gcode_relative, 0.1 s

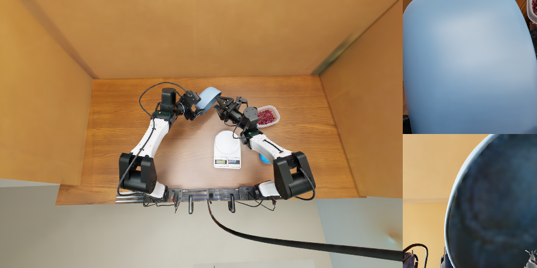R 426 -41 236, 70 71 -7, -8 -2 -100, 70. L 432 53 208, 45 -76 -47, -87 -49 -4, 74. Camera 36 43 898, 33 0 -95, -2 -100 -1

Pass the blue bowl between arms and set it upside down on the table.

T1 G91 G1 X-2.2 Y-2.3 Z-0.6 A-0.1 B0.2 C0.1 S69.6
T2 G91 G1 X-1.5 Y7.1 Z-3.1 A2.6 B-1.7 C0.3 S67.9
